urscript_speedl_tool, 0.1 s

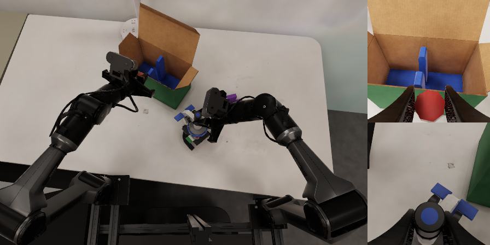R 48 661 256, -72 67 14, 25 6 97, 26. L -135 618 384, 35 57 74, 90 -1 -43, 28. Camera 878, 0 94 34, 100 0 0

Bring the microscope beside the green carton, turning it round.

speedl(in_tool([0.003, -0.016, 0.108, 0.34, -0.01, -0.25]), a=5) # right
rq_move(255) # right
speedl(in_tool([0.000, 0.000, 0.000, 0.00, 0.00, 0.00]), a=5) # left
rq_move(255) # left
